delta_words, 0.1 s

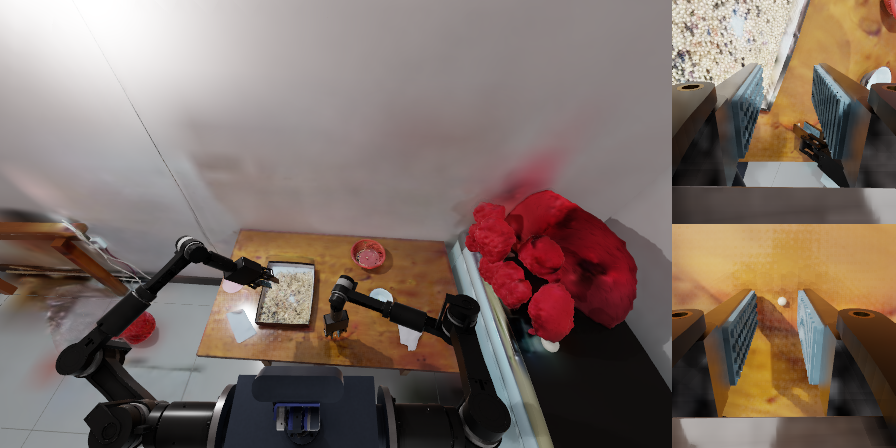R 16 1240 399, -1 100 0, 97 1 26, 24. L -239 998 522, 49 86 17, 81 -52 29, 29. Camera 1266, 1 77 64, 100 -2 0

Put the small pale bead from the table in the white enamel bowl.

R right 1 down 2 away 1 tipaway 0 open 2 L right 2 down 2 near 2 tipaway 0 open 1
